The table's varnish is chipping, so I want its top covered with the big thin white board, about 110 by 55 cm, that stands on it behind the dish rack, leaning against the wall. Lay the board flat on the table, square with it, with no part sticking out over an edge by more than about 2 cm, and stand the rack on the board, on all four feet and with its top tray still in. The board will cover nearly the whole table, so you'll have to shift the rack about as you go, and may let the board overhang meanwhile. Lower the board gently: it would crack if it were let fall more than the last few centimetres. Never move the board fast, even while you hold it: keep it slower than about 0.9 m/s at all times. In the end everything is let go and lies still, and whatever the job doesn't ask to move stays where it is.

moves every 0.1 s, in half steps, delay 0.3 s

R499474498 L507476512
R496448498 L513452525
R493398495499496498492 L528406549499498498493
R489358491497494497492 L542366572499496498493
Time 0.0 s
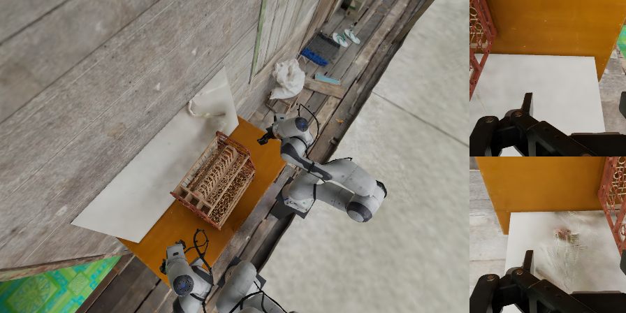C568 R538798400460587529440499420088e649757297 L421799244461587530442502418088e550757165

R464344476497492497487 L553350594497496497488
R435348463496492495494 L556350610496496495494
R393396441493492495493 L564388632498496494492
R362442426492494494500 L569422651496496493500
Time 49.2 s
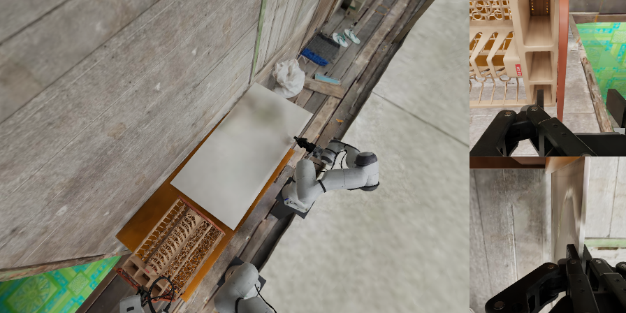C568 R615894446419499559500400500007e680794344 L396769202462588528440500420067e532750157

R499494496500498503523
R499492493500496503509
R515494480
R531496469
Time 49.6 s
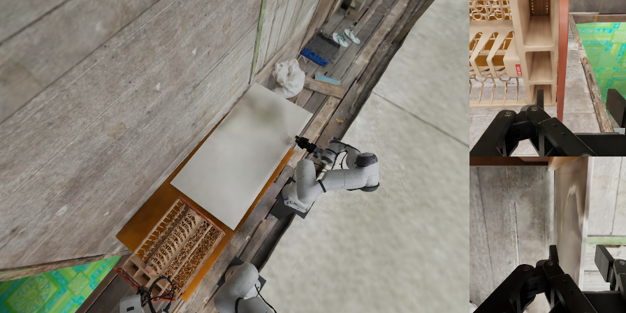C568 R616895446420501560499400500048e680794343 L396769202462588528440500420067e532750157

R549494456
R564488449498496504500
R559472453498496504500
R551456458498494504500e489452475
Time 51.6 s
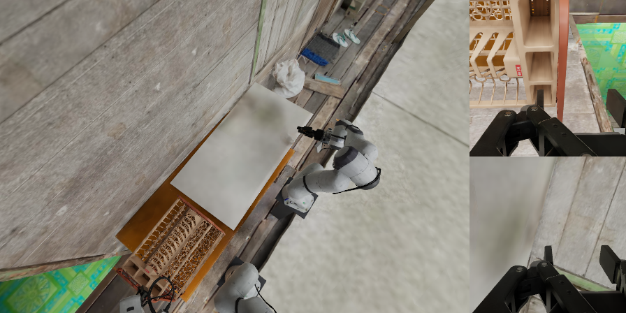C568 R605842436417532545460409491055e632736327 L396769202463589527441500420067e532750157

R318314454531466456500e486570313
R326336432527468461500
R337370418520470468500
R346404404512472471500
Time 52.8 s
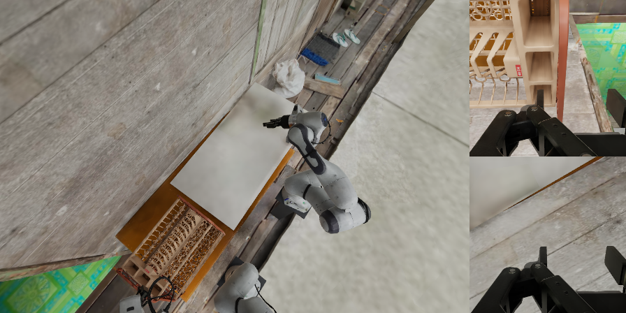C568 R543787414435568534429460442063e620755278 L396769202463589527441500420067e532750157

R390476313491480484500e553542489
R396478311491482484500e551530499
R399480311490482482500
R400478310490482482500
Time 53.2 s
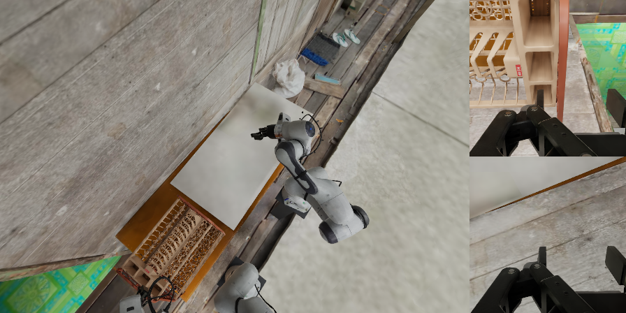C568 R525779393441573533429472435064e621764271 L396769202462589527441500420067e532750157

R404478311489484481500
R405476313489484481500
R408476316489484478500
R408474316489484478505
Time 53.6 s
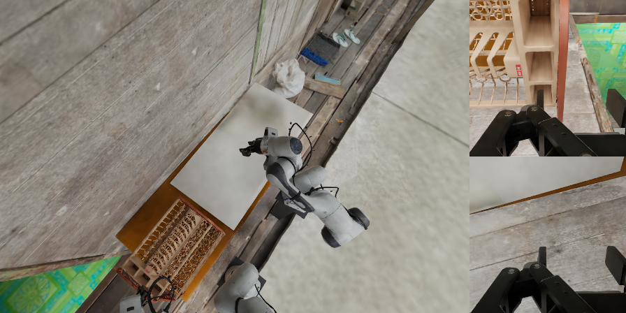C568 R509775369445577533431481430064e624770268 L396769202462589527441500420067e532750157

R405472319488484476505e478426542
R403470323487484475506e463412549
R400468325484486474500
R400466328482486473500
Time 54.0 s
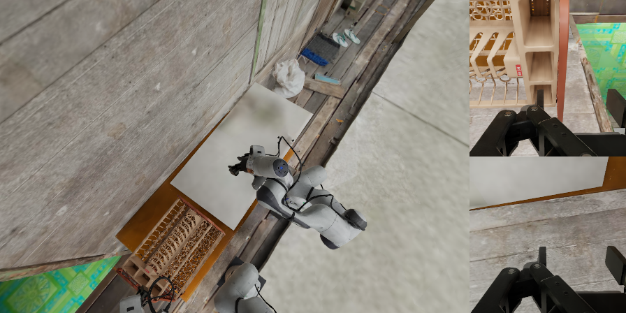C568 R495770344450579535433491426066e622771267 L396769202462589527441500420067e532750157

R400464331484488474500
R401476332482490479500
R401486332482492481500
R417496348483494486500
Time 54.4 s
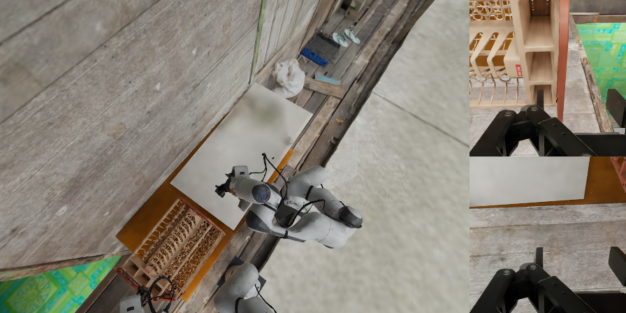C568 R480768320456582536437500423070e615765269 L396769202462589527441500420067e532750157

R431500362483496489500
R456496388484496493500
R473490405482498494500
R498482429481498495500e485464531
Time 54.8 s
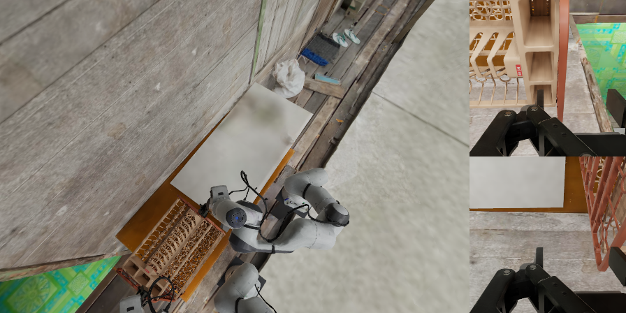C568 R463770299460585535439504421070e601760271 L396769202462589527441500420067e532750157

R515476446481498495500
R525472458479496494500
R527470464479496494500
R529472466482498494500
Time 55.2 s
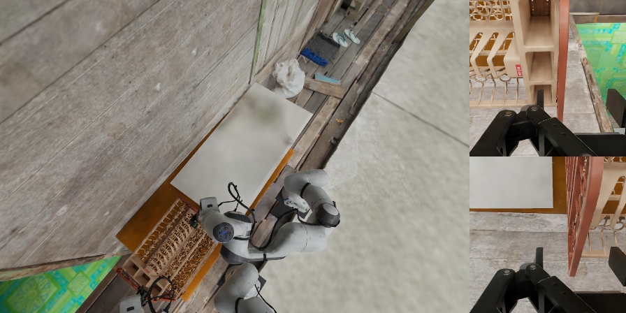C568 R454773290461585536439505421070e593760271 L396769202462589527441500420067e532750157

R529474466482498494500
R527478470485498494500
R523484481487498497500
R516492491492498496500
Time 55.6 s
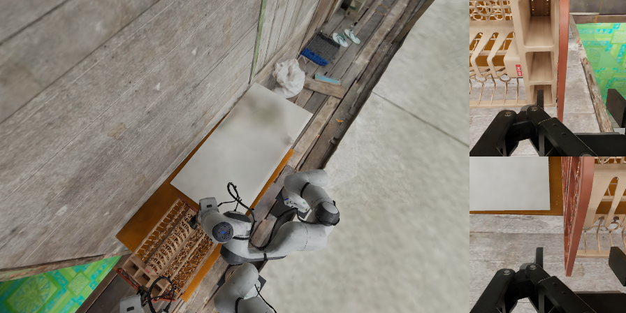C568 R455772288461586534439504421070e593759272 L396769202462589527441500420067e532750157

R508498501
R503504503
R498504504
R497504503
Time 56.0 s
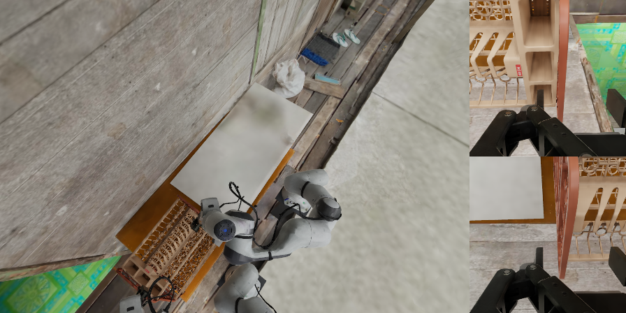C568 R458769285462588528441500420070e594755275 L396769202462589527441500420067e532750157

R497504503
R497504503
R497504503
R498504504
R498502504
R498502504
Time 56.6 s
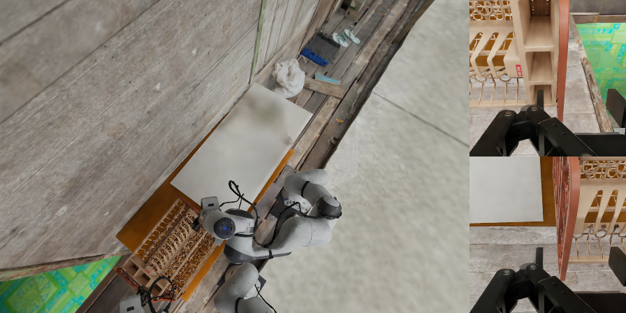C568 R458769285463589527441500419070e594754276 L396769202462589527441500420067e532750157

R498502504
R497500505
R497500505
R497498505
R497496505
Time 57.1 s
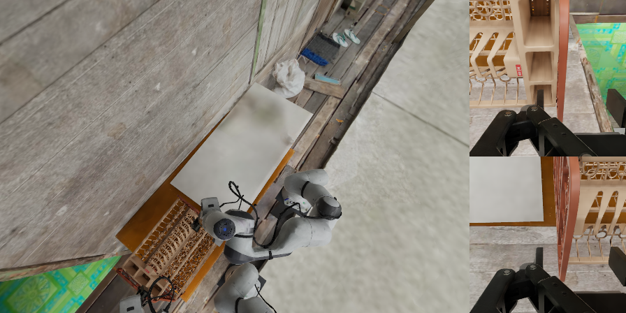C568 R458769285463589527441500419070e594755276 L396769202462589527441500420067e532750157

R497496503
R498496501
hold
hold
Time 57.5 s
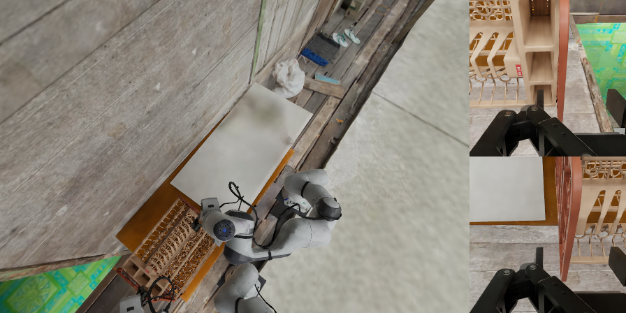C568 R458770285463589528440501420070e594755275 L396769202463589528441500420067e532750157

hold
hold
hold
R493516501 L494516502
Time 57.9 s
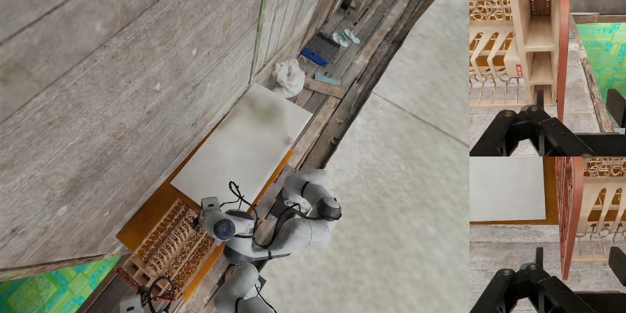C568 R458769286463588529440501420070e594756275 L396769202463589528441500420067e532750157

R487530506 L490530506
R478552514498498501491 L483552511501498502494
R472570516498496501491 L474570516501498502494
R470574514497496500487 L469574516500498503490
R473570512499494498495 L468572511500496503495
R478554505499494498494 L471558506498496504494
R480542501497492500500 L472548500497496505500
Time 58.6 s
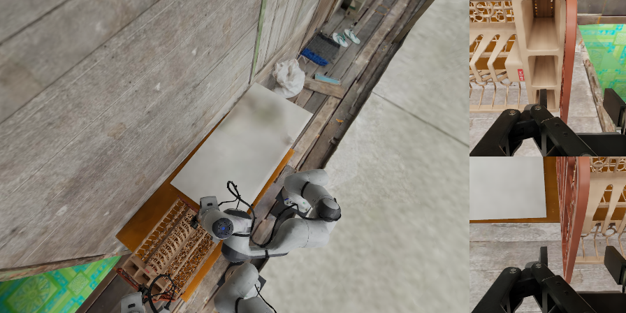C568 R455775288462588530439500421061e594757274 L396774204463589528440501420061e532750157

R486528496496492498460 L473534496495496504460
R491518492496492498460 L477524491495496504460
R493512488496494498460 L477518488494496505460
R493510485496494498462 L477516488494496505460
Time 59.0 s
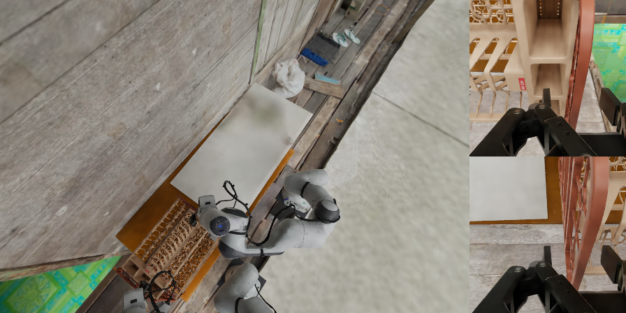C568 R452782291462587530439501421055e593758273 L394781206464588530441503420054e532750157

R494510487496494498479 L477516488494496505475
R495510488497494497486 L480516488493498504486
R498510491497496497494 L482516491494498502493
R498510491497496497494 L484516490494498502493
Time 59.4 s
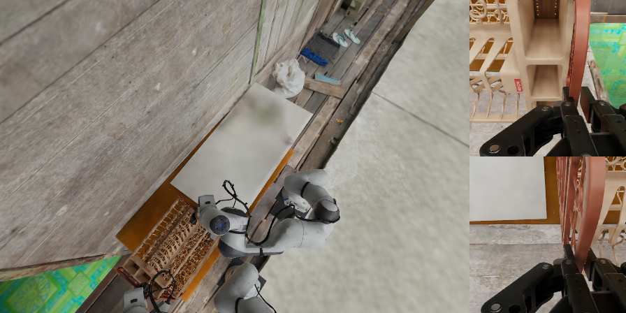C568 R452782291461587530440500420010e593758273 L394782206463588530441503419010e532750157

R499510493499496498494 L487514490496498501493
R499510493 L489514491
R500508494 L491514492
R500508494 L491514492
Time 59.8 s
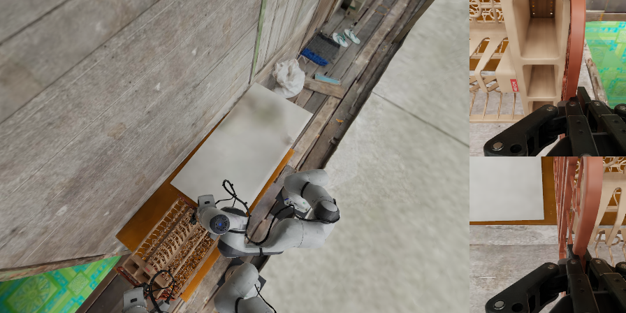C568 R451783291461588528441500419006e593758273 L393782206462588529441501419006e532750157

R502508496 L494514492
R502496496 L494502492
R502484496 L494490492
R509468511 L501474507
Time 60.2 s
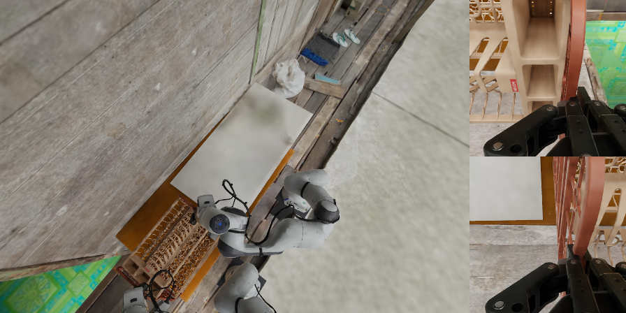C568 R451783290461588528442500419006e593758273 L392782206461588529441501419006e531749157

R518454527 L508460522
R530442558 L522448552
R542430585 L536436580
R556436620 L553438612
R570450642 L565448636
R580466655 L574462650
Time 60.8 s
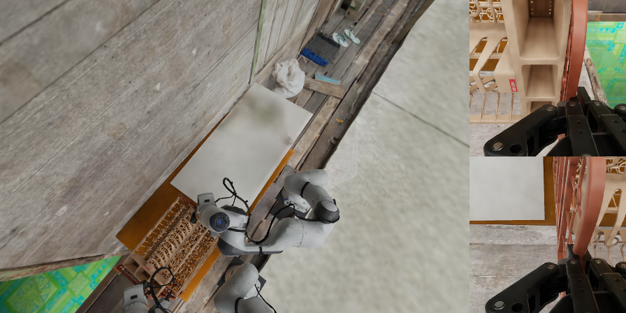C568 R452781293462588528442501419006e593758273 L393781209461588527442500419006e531749158

R584476659 L579472653
R583482658 L579474653
R580484657 L578474652
R579486659 L573474653504500502493
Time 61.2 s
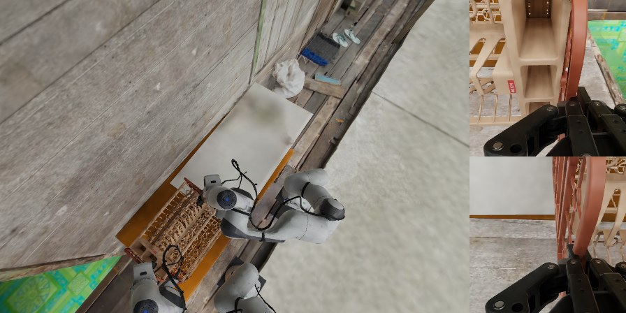C568 R460775313463589527442501418006e597756275 L401776228461589526442498418006e532747161

R577486660e546464539 L573474653
R577488660e542462543 L573476655
R577490660 L572476654
R573492658502500499494 L572476651
